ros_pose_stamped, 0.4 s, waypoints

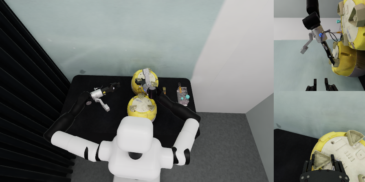R 637 3 238, 79 39 -47, 39 -92 -11, 46. L 515 155 322, 51 -86 1, 1 0 -100, 24. Camera -179 -13 1346, 53 2 -85, 4 -100 0
right_pose: {position: {x: 0.6369, y: 0.0032, z: 0.2380}, orientation: {x: -0.846, y: -0.142, z: -0.493, w: 0.147}}
right_gripper: {position: 0.0459}
left_pose: {position: {x: 0.5155, y: 0.1547, z: 0.3221}, orientation: {x: -0.186, y: 0.680, z: -0.683, w: 0.190}}
left_gripper: {position: 0.0237}

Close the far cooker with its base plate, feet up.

right_pose: {position: {x: 0.6370, y: 0.0044, z: 0.2349}, orientation: {x: -0.846, y: -0.142, z: -0.492, w: 0.147}}
right_gripper: {position: 0.0638}
left_pose: {position: {x: 0.5155, y: 0.1547, z: 0.3223}, orientation: {x: -0.186, y: 0.680, z: -0.684, w: 0.190}}
